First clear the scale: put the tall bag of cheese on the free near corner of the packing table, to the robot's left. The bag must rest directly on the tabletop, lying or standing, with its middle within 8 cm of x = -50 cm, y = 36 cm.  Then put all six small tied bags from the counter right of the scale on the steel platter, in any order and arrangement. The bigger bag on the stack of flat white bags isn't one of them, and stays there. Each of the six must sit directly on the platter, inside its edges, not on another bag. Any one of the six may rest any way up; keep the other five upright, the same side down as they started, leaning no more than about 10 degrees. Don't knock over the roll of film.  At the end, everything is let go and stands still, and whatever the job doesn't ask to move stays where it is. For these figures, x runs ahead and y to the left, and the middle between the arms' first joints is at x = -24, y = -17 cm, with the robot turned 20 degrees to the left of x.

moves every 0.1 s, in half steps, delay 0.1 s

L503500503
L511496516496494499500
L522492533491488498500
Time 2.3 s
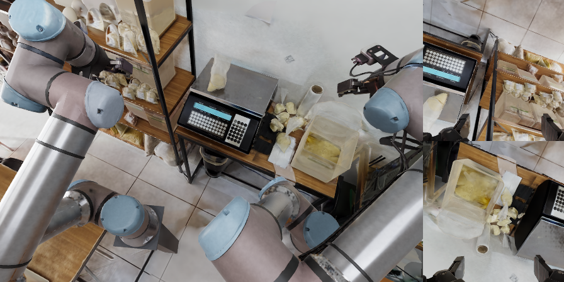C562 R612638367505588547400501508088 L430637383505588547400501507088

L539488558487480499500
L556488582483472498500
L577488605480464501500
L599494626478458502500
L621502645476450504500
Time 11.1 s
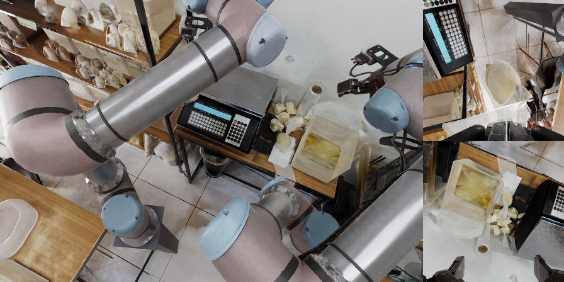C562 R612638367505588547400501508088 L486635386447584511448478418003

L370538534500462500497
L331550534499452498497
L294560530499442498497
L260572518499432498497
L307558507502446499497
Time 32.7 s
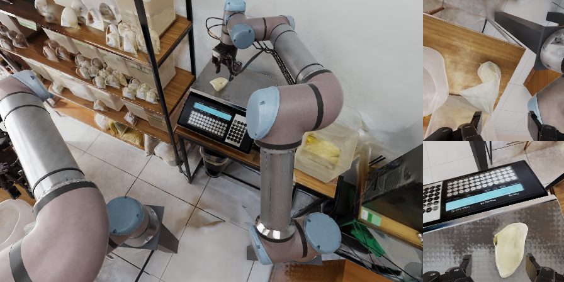C562 R523701445494599491424501565069 L369677296517584449597478496060

R539462498515508502500
R518478499508504500500
R508486500
R504490499
R502494499
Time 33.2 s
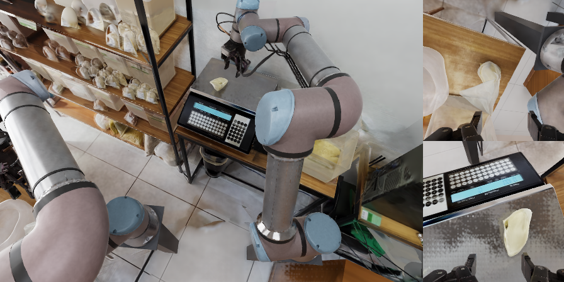C562 R529695445492600499427495568060 L369677296517584449597478496060

hold
hold
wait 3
R510506506501500502500
R544516515505502505500
R593530528510506508500
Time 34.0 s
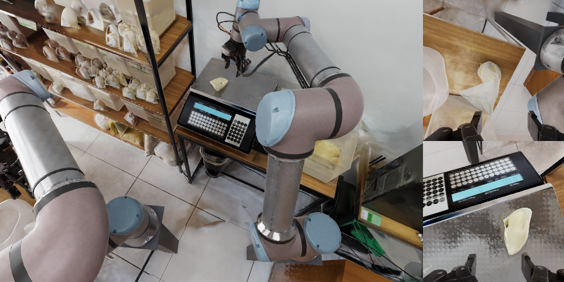C562 R530694445493600500427495569060 L369677296517584449597478496060

R653546537517512510500
R708558538525516510500
R751568531532518510500
R704554519525514508500
R721556504529516507500
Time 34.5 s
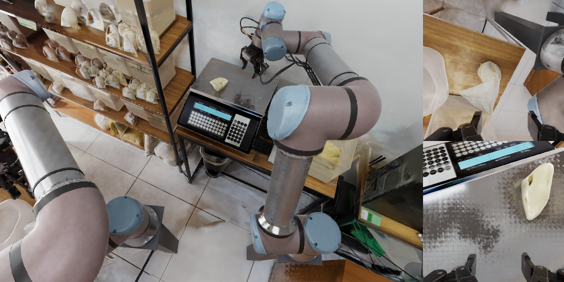C562 R553701450488599510432485572060 L369677296517584449597478496060

R726554485530516504500
R738556470534518501500
R733552457533518499500
R704544450531516498500
R654532456522512498500
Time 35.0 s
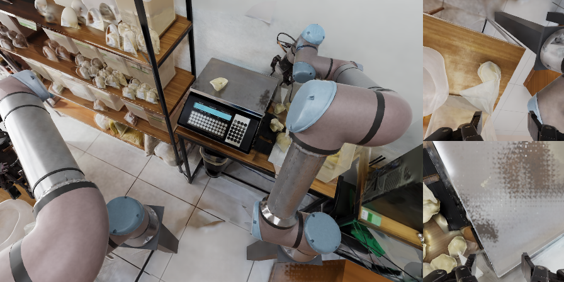C562 R587710448488596527439472574060 L369677296517584449597478496060

R601520466516508498500
R559510480510504499500
R530504488
R513502494
R505500496
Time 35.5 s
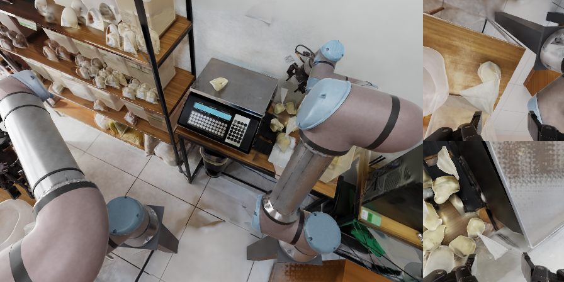C562 R603713444490593535442466574060 L369677296517584449597478496060

hold
hold
R501524504
R503582510
R504658513
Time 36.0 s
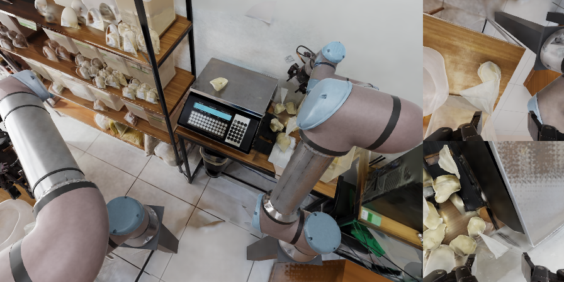C562 R603713443490593536442465574060 L369677296517584449597478496060

R502724508
R499748498
R495720489
R494658487
R495600489
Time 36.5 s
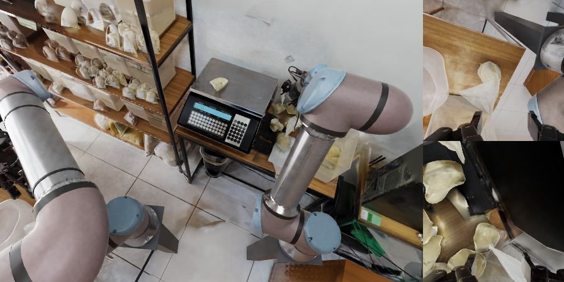C562 R604742444490593536442465574060 L369677296517584449597478496060

R496554493
R497528497
R498516499
R498510499
R499506498
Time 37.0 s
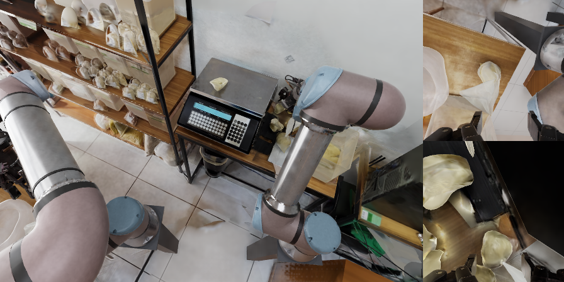C562 R603751443490593536442465574060 L369677296517584449597478496060

hold
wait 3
R499508504498500499500
R498516509
R497524513
R498530517498500501500
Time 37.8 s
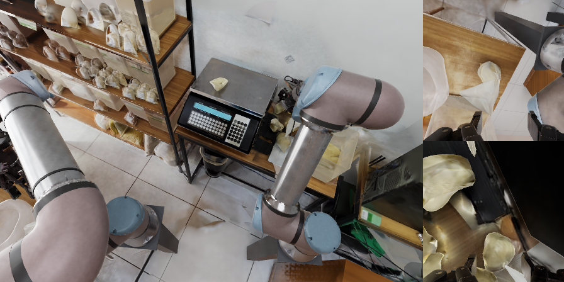C562 R603753443490593535442466574060 L369677296517584449597478496060

R497532518
R497534519498498501500
R497534518
R497534518
R498530515
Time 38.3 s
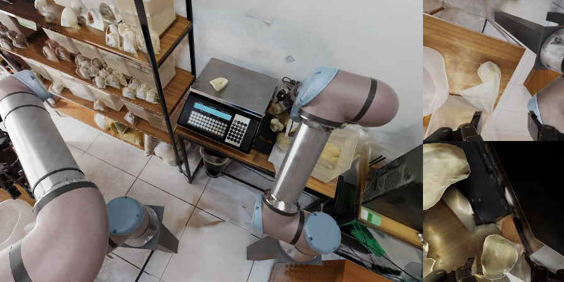C562 R603758445490594533442467574060 L369677296517584449597478496060

R498528515
R499520513500500500460
R498512509500500500460
R500506506500500500460
R499502504
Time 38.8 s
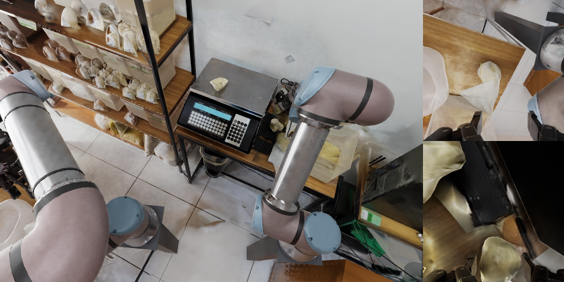C562 R602762447490594533441467574057 L369677296517584449597478496060

R501500504500500500460
R501500502500500500460
R501500502500500500460
R501500502500500500460
R501490502
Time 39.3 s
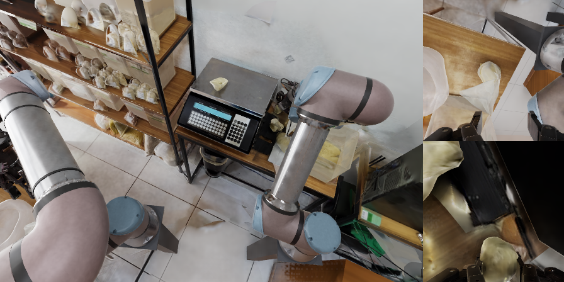C562 R602762447490594533441467574041 L369677296517584449597478496060

R500480500
R500452500
R501424502
R501392502
R501368502
R501346502
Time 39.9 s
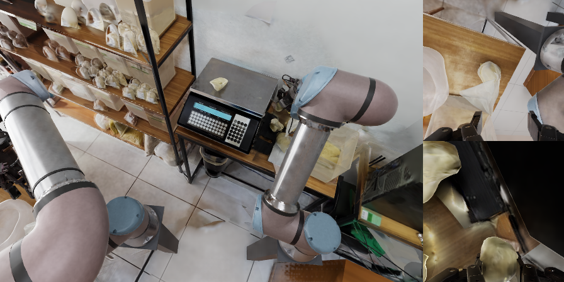C562 R602755447490594532441468574041 L369677296517584449597478496060

R501330502
R499320502
R498358501
R496356501
R475358501
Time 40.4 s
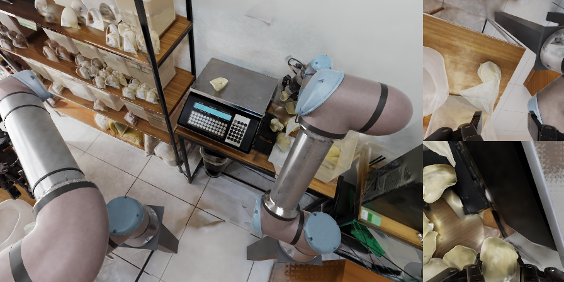C562 R602732447489594532441468574041 L369677296517584449597478496060

R453350503
R420356503
R393364503
R409400502
R434432502
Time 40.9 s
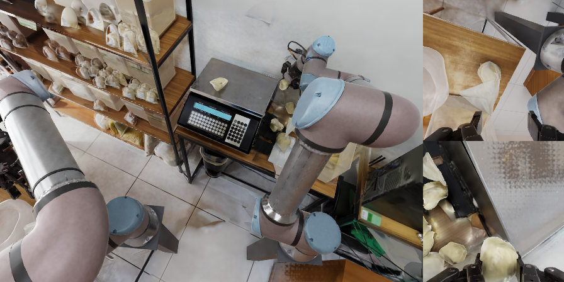C562 R594712448490594532441468574041 L369677296517584449597478496060

R461458500
R482476501
R492486502
R501496502
R506502500
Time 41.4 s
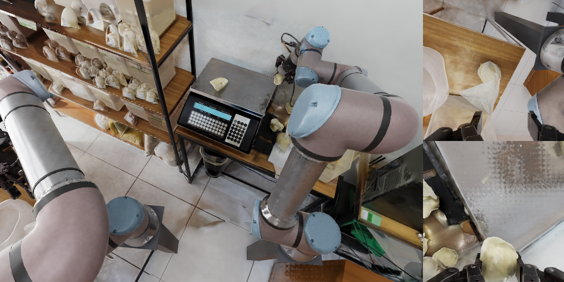C562 R587704448490594533441468574041 L369677296517584449597478496060

R508506500
R508506500
R508506500
R506508498
R502508499
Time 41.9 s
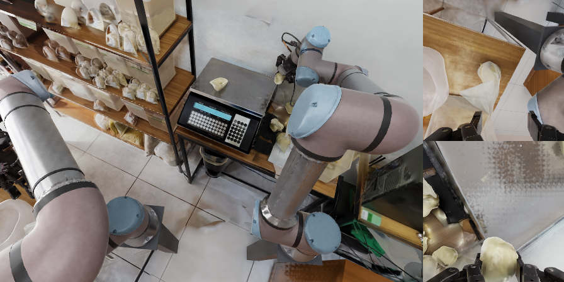C562 R587704448490594533441467574041 L369677296517584449597478496060

R499506498
R498504499
hold
hold
hold
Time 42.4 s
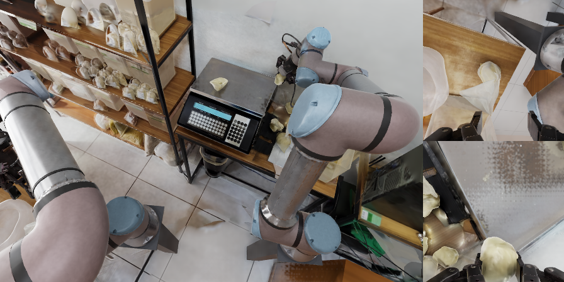C562 R588705448490594533441467574041 L369677296517584449597478496060

hold
R468500519
R391506563
R284516611
R298514603
R218526615
R280520583
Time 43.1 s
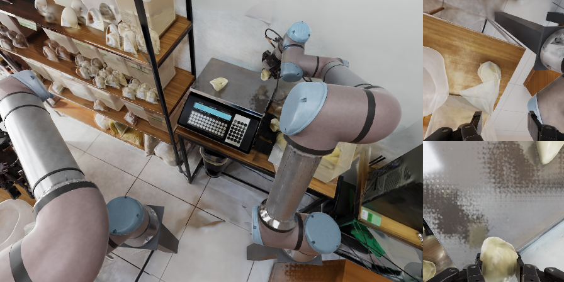C562 R569706457490594533441468574041 L369677296517584449597478496060

R237528577
R301522553
R316520540
R374514524
R419508516
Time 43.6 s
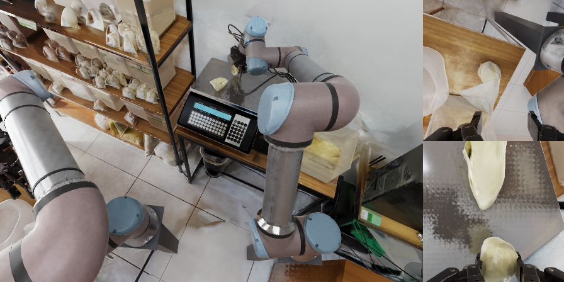C562 R535710468490594533441468574041 L369677296517584449597478496060

R455504508
R479500506
R490500503
R497498503
hold
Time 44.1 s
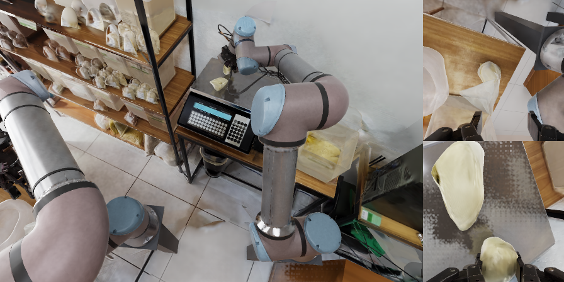C562 R528711469490594533441468574041 L369677296517584449597478496060

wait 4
R502510499502502501490
R504522501
R504526501
R504530499
R502524499500500500527
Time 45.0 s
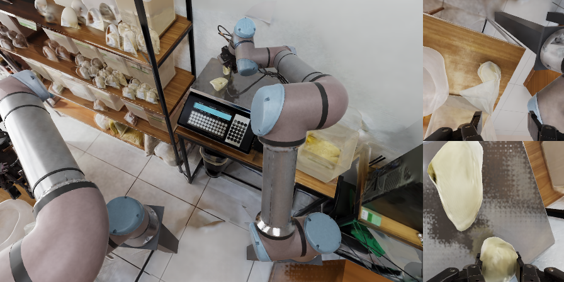C562 R528712470490593534442467574041 L369677296517584449597478496060

R502516499500500500527
R502512499500500500527
R502508499500500500527
R502506499500500500527
R501504498500500500514
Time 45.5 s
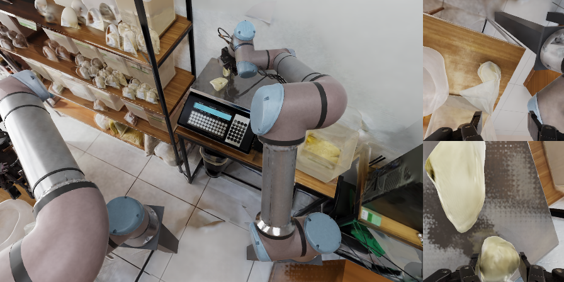C562 R528714470490593534442466574060 L369677296517584449597478496060

R502488493
R503474489
R506434478
R510396468
R509408473
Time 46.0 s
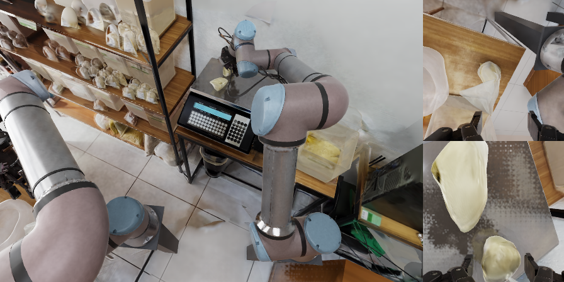C562 R528712468490593534442467574067 L369677296517584449597478496060

R506428478
R503456487
R500474494
R499484496
R499490498
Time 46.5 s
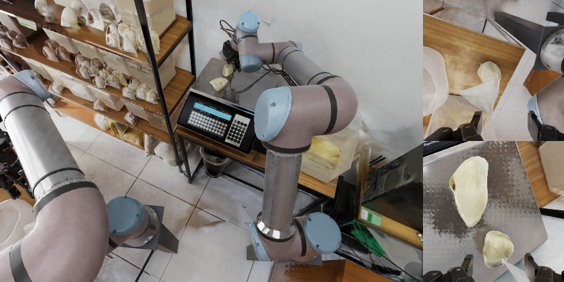C562 R529703465490593534442467574067 L369677296517584449597478496060

R500492500
R500494500
hold
hold
hold
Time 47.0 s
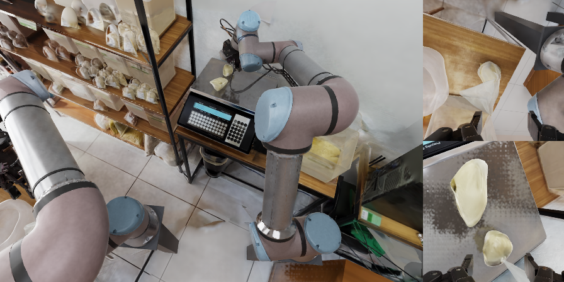C562 R529702465490593534442466574067 L369677296517584449597478496060

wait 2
R508504500499500498500
R534512495494496493500
R574522484488490487500
R620534469480482481500
R665544452470476475500
R703552430461468471500
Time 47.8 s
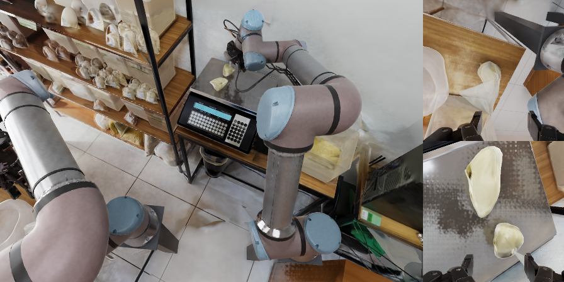C562 R537704464493595530438472573067 L369677296517584449597478496060

R730554408452460470500
R683542420461468478500
R691540404457464481500
R697536386452460484500
R711534363445454488500
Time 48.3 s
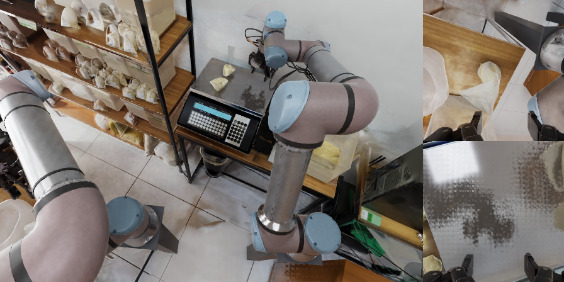C562 R567711453503600510423496564067 L369677296517584449597478496060

R666524386454464492500
R663520374452462499500
R652512367453462503500
R650508359452460507500
R638504360453462511500
